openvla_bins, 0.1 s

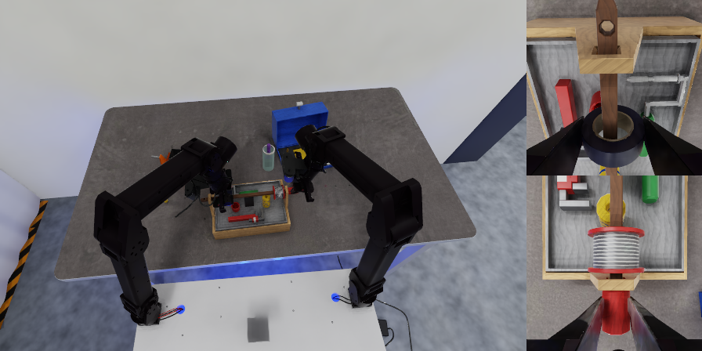R 95 42 869, -34 55 76, -12 -83 55, 22. L -108 68 867, 18 52 83, -12 -83 54, 47. Camera 881, -1 -55 -83

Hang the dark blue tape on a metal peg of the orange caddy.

140 127 129 129 127 129 0 128 128 128 128 128 128 8
